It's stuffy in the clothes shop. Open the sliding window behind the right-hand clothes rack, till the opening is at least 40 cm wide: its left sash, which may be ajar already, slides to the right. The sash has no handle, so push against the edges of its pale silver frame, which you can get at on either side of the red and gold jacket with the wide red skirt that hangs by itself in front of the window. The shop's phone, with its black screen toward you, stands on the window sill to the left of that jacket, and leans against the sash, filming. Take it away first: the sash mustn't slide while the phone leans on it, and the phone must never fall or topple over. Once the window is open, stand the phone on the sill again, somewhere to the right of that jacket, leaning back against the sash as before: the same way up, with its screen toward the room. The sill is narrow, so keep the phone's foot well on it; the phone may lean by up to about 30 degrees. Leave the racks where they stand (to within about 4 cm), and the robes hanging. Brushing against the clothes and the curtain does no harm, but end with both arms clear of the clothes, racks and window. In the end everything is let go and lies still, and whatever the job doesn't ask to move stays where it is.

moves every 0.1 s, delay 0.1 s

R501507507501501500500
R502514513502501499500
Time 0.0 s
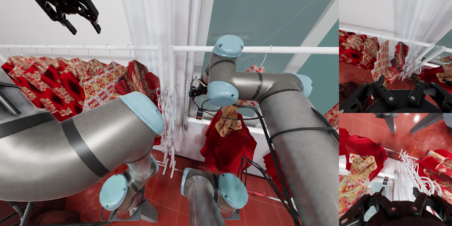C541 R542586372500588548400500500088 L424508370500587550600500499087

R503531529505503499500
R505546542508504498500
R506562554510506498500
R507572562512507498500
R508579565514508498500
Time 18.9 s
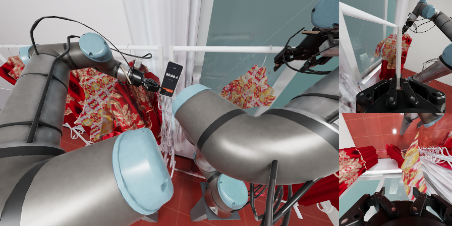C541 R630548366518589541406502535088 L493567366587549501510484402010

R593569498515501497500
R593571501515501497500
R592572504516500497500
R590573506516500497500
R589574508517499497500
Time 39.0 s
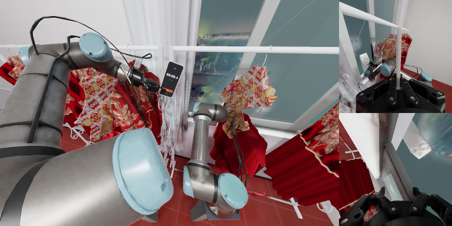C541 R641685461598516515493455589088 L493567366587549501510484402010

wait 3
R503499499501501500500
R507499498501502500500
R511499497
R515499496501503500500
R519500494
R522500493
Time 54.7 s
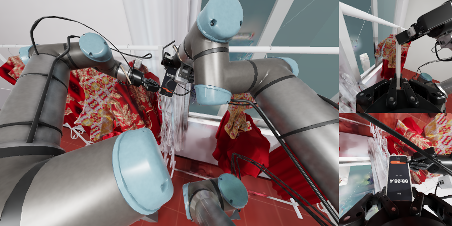C541 R504545374475555580408461498080 L493567366587549501510484402013

L500500500500500500524
L500500500500500500509
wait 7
R507504500 L494497500
R515509500 L488493500
R528513502499500500490 L475485501500499501500
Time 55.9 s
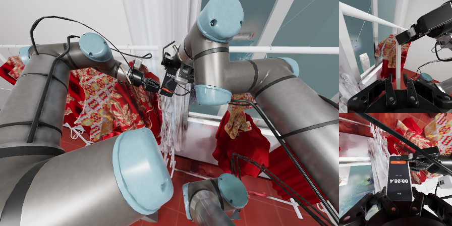C541 R504545374475555579408461498080 L493567366587549501510484402039

R539517503498500499490 L464479503499498502500
R557506508493502497490 L447465511495492506500
R570495511488504494490 L434454518492486510500
R583479514482505492490 L424445526488479514500
R592464515478506491490 L419440530486473517500
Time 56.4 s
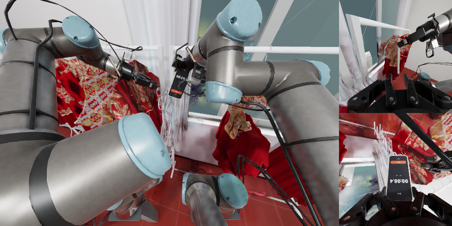C541 R515548376476558578407463500080 L483561367586551503514482403039

R598456514476506491490 L419439531485469519500
R601451511475506492490 L421440530484467520500
R604451506476505492490 L426443527485465520500
R606453501476505493490 L431447523486464520500
R609458495478505493490 L440453515489464520500
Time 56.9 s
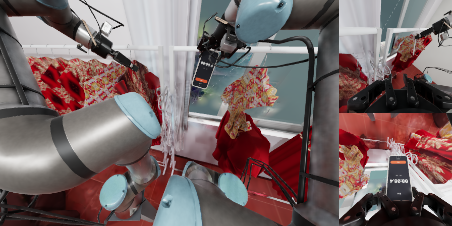C541 R547534380489578561404475515080 L457541377569570519549473417039

R611463489480504494490 L448459509490464519500
R612473481484504494490 L460465498494465519500
R613480475486504495490 L470470489497466518500
R612491468490504495490 L481477484500471516500
R612499463492504495490 L488482482501476513500
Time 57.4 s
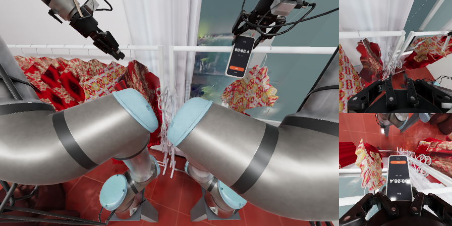C541 R581524377497589545404485523080 L443529379544584532580480443039

R610510460495504496490 L493489486501484509500
R609519459497504497490 L496494491501490506500
R606530461499503498490 L498497495501495503500
R605540464 L499499498500497502500
R602552470503502500490
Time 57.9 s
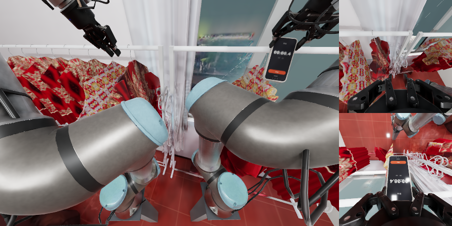C541 R614527366503591541404491528080 L441526375530587540590488457039

R599560475504501500490
R596568482506501501490
R593573487507500501490
R589578492509500502490
R587582496509500502490
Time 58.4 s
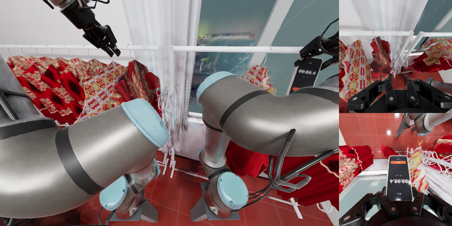C541 R641542360503590544405490528080 L440526375529587540590489458039

R584585500510500502490
R581587502511500501490
R579590504511500501490
R577591505512500501490
R574593507512500501490
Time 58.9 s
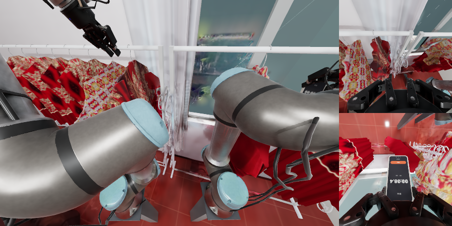C541 R666566360502585553405485527080 L440526375529587540590489458039

R573594508512500501490
R570596509512500500490
R569597510512500500490
R567598511512500499490
R565599512512500499490
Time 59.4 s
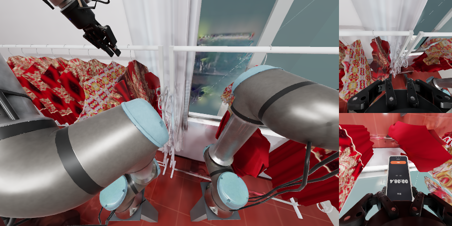C541 R691597363502577564405481525080 L440526375529587540590489458039

R562600514512500499490
R560601516512500499490
R558602520512500498490
R556602523511501497490
R553602530510501497490
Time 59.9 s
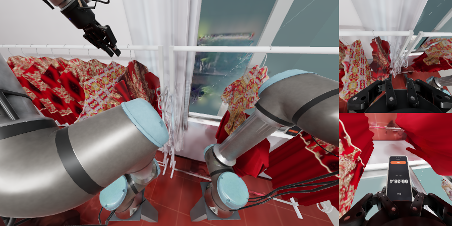C541 R710626367503568573405480522080 L440526375529587540590489458039

R550602536508501496490
R544598548506500496490
R541594558504500495490
R537588569501501494490
R534583577499501493490
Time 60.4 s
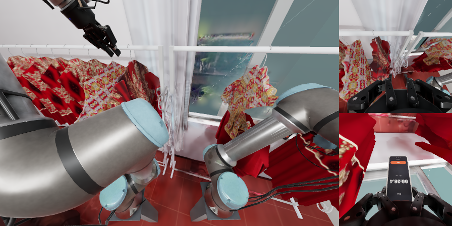C541 R726656379506562578404482522080 L440526375529587540590489458039

R534576584496503493490
R534571589495504492490
R527562593493505492490
R520555595493505492490
R506546586494505494490
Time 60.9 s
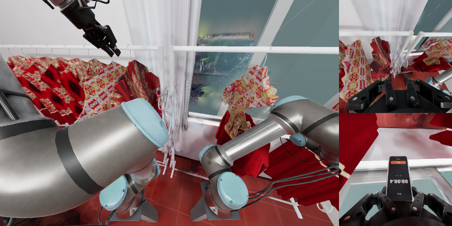C541 R736678404513564575404491525080 L440526375529587540590489458039

R495539577495504496490
R487533564497503498490
R482529553
R480525543
R480522536
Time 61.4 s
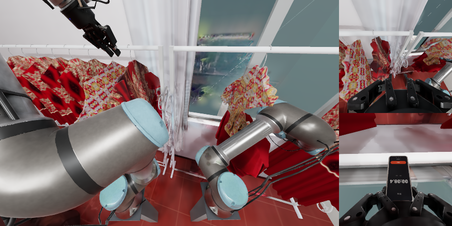C541 R735689426519567572404496529080 L440526375529587540590489458039

R485516525
R489511516
R494507509
R496505504
R498504502
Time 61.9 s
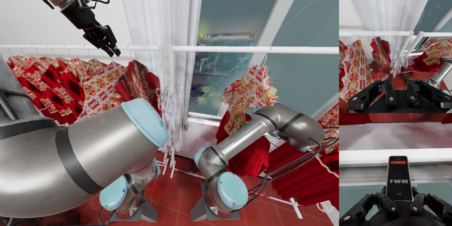C541 R731693434519567572404496529080 L440526375529587540590489458039

R499503501
R499503500
hold
hold
hold
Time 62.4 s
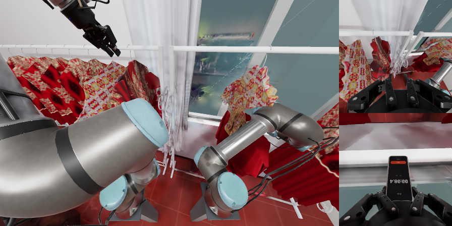C541 R731694434519567571404496529080 L440526375529587540590489458039

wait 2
R500502506
R500504512
R501506517501500499490
R501506521
R501506520
R501506519
R501506515
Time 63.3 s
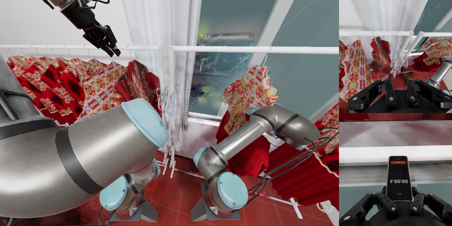C541 R731696438520567572404497529080 L440526375529587540590489458039

R501506512
R501505508
R501505506
R500500500
R500500500
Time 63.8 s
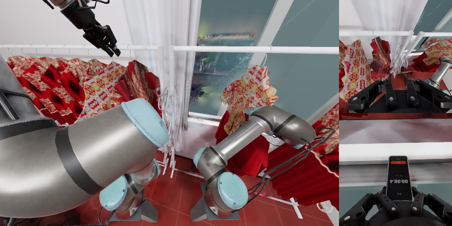C541 R731697441520567572404497529080 L440526375529587540590489458039

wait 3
R500498500
R501498500
R501498500
R501498500
R501498501
R501498502
R501499503
R501499503
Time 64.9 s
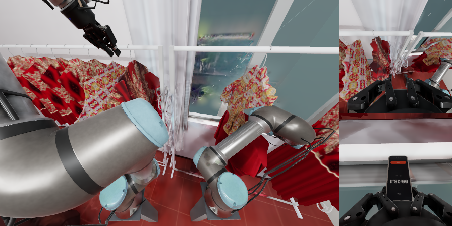C541 R731697441520566572404497529080 L440526375529587540590489458039

R500501503
R499502502
R499503501
R499504501
R499504501
R499504500
R499504500
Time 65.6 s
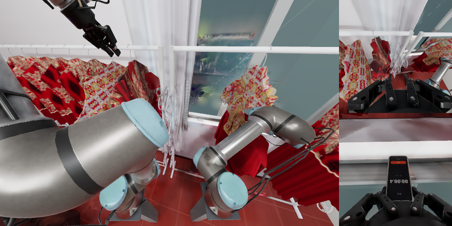C541 R731696442520566572404497529080 L440526375529587540590489458039

R499504500
R499502500
hold
hold
hold
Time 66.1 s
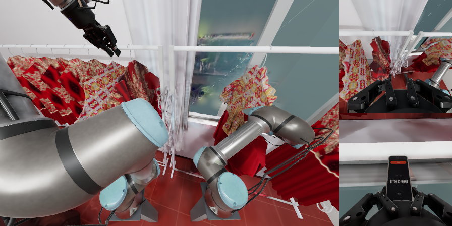C541 R731697442520567572404497529080 L440526375529587540590489458039

hold
R500499500500500500514
R500499500500500500508
R500499500500500500508
R500499500500500500508
R501499500500500500508
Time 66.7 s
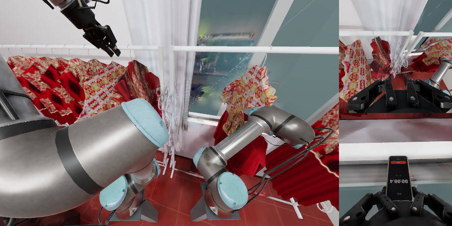C541 R731697442520567572404497529084 L440526375529587540590489458039

hold
hold
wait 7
R497497492
R495493485
R493488475
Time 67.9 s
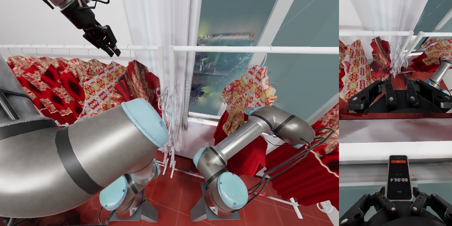C541 R731697442520567572404497529088 L440526375529587540590489458039

R492483467
R497490449503499500500
R502498433506497500500
R497503415507496500500
R491505402507495500500
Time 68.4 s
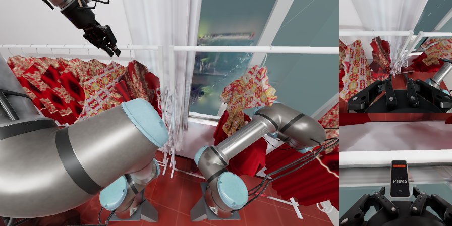C541 R730693432519566573404496529088 L440526375529587540590489458039

R479501395506495500500
R468497392504495499500
R458492393502496499500
R450489395501496498500
R444487397500497498500
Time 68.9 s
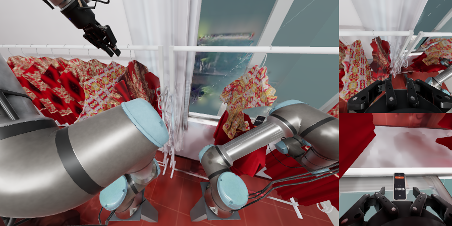C541 R726694402516561578403495523088 L440526375529587540590489458039

R439486399499498498500
R437485404
R436485408499500497500
R445488424
R453490438
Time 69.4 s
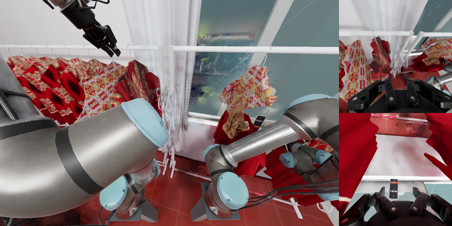C541 R707689368515561578402498521088 L440526375529587540590489458039

R468494459
R479497475
R488499487
R494500494
R497500497
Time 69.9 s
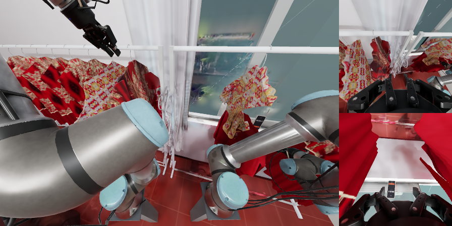C541 R698687356517561577402500521088 L440526375529587540590489458039

R498501499
hold
hold
hold
hold
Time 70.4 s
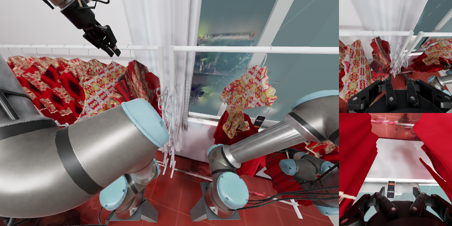C541 R698687355516561577402499521088 L440526375529587540590489458039

hold
R488501504499498500500
R476502507499496500500
R467503510499494500500
R462503511499494499500
R463503511500494499500
R464503511500494500500
R468502510500494500500
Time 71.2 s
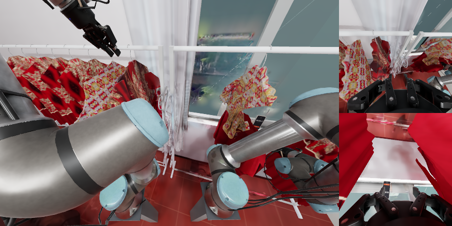C541 R689688358513562578401500516088 L440526375529587540590489458039

R470501509500495500500
R472501508500496500500
R473500508
R473500508
R473500508
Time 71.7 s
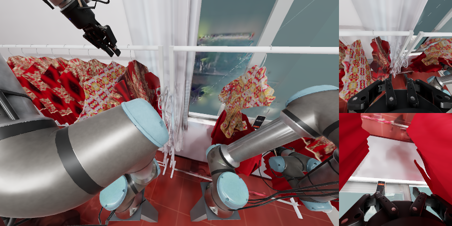C541 R680688360509562578401499512087 L440526375529587540590489458039

R473500508
R473500508
R473499508
R473499508
R473499508
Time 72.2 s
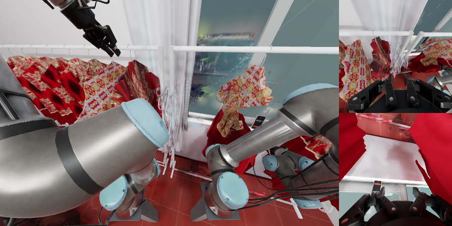C541 R671688363509562578401500511087 L440526375529587540590489458039

R473499508
R473500508
R474500508
R476500507
R479500507
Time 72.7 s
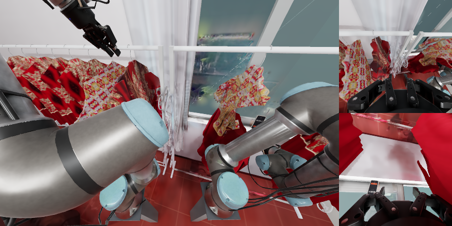C541 R663688365509562578401500511087 L440526375529587540590489458039

R485500505
R490499503
R494499502
R497499501
hold
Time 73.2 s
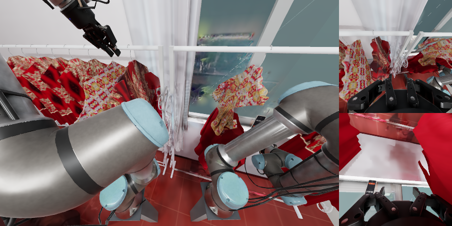C541 R659688366509562578401500511087 L440526375529587540590489458039

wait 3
R508496496
R517492493
R535480483
R551468474499502500500
R561453463498504500500
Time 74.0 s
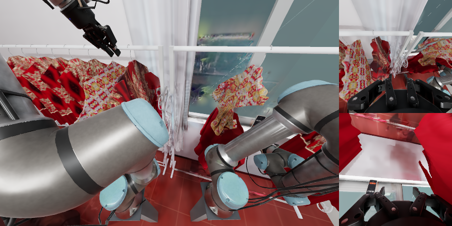C541 R662686365508562578401500511087 L440526375529587540590489458039

R566441455496506500500
R563433451495507500500
R559429449494508501500
R547437456495507501500
R537447463496506501500
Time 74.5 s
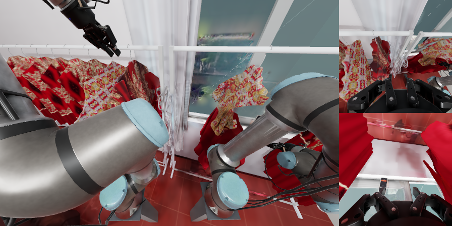C541 R681670353513565575401500517087 L440526375529587540590489458039

R524463474497505500500
R515477484498503500500
R508488491
R505494495
R503497497
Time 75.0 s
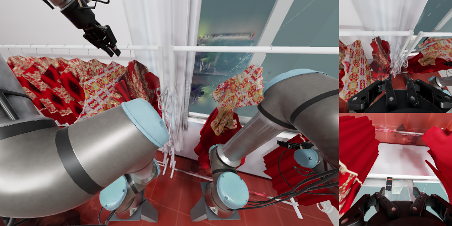C541 R688659345516567573402500521087 L440526375529587540590489458039

R502498498
R502499498
hold
hold
hold
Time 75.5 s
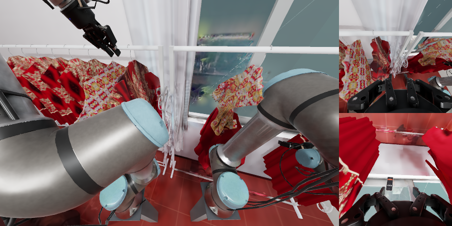C541 R689658345516567572402500522087 L440526375529587540590489458039

hold
hold
hold
hold
hold
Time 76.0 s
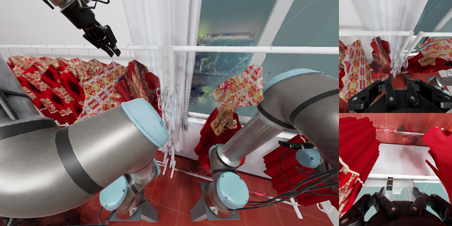C541 R689658345516567572402500522087 L440526375529587540590489458039

hold
hold
hold
hold
hold
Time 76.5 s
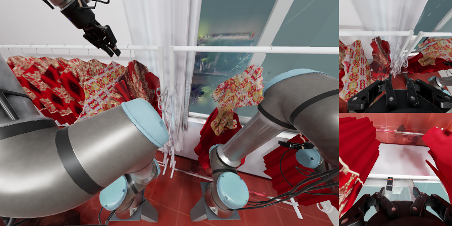C541 R689658345516567572402500522087 L440526375529587540590489458039

hold
hold
hold
hold
hold
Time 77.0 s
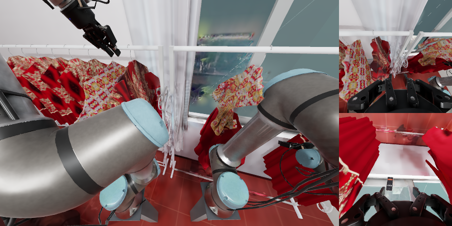C541 R689658345516567572402500522087 L440526375529587540590489458039

done
